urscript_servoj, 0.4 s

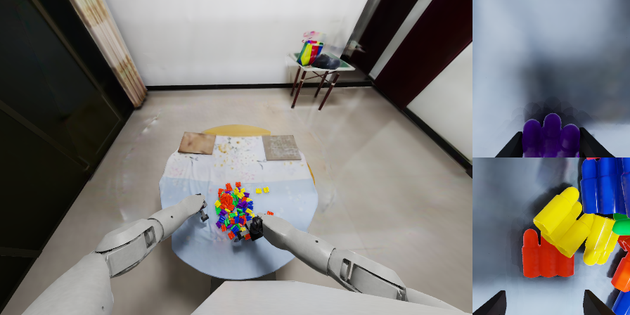R joints -15 -24 66 70 39 -17 51, 340 -32 51, -7 16 -98, 92 39 0, 52. L joints 31 30 -77 -46 -63 -10 41, 503 317 25, 14 21 -97, -58 81 9, 37. Torso joints -37. Base. Camera 160 58 1059, 60 0 -80, 0 -100 0
servoj([-0.2661, -0.4109, 1.1561, 1.2213, 0.6750, -0.2978, 0.8964]) # right
rq_move(107) # right
servoj([0.5377, 0.5234, -1.3513, -0.8108, -1.0961, -0.1698, 0.7134]) # left
rq_move(150) # left
set_torso([-0.037])
set_base([0.000, 0.000, 0.0000])

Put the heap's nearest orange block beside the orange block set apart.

servoj([-0.2666, -0.3972, 1.1561, 1.1872, 0.6750, -0.2828, 0.8785]) # right
rq_move(103) # right
servoj([0.5376, 0.5255, -1.3513, -0.8241, -1.0961, -0.1742, 0.7144]) # left
rq_move(104) # left
set_base([0.000, 0.000, -0.0003])
